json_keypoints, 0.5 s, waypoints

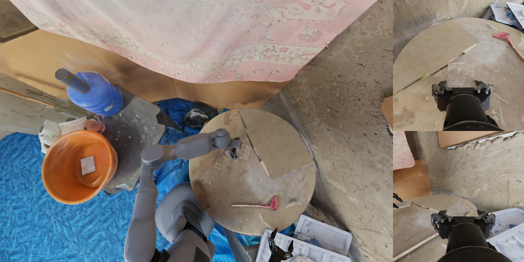R 378 -370 216, 96 4 -27, 3 -100 -5, 102. L 605 86 120, 22 -50 -83, -91 -41 1, 94. Camera 385 260 1198, 13 11 -98, 63 -77 -1
{"right": {"points": [262.6, -375.0, 248.4, 376.3, -309.7, 218.4, 379.5, -431.3, 212.9]}, "left": {"points": [578.4, 146.3, 220.0, 553.2, 62.4, 120.1, 657.1, 109.4, 119.5]}}

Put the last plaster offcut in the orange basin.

{"right": {"points": [262.5, -374.6, 248.4, 376.4, -309.4, 218.3, 379.4, -431.1, 212.9]}, "left": {"points": [472.4, 226.4, 312.3, 508.9, 158.8, 213.2, 548.7, 219.9, 213.0]}}
